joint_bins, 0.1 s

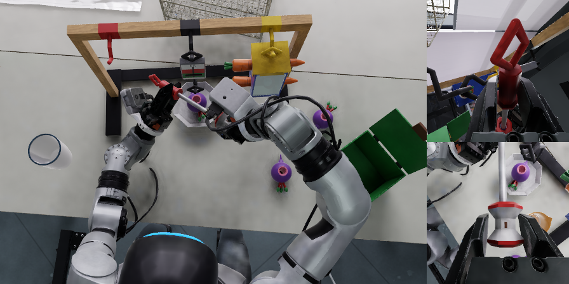R joints -109 -55 65 10 90 78 21, 310 -45 186, 18 47 -86, 83 -55 -12, 33. L joints -41 13 4 40 -96 41 -50, 382 67 171, 63 -48 61, -43 44 79, 18. Camera 86 -43 927, 24 2 -97, 10 -100 0

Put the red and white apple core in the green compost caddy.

127 118 129 120 127 128 133 0 128 128 128 128 128 128 128 2
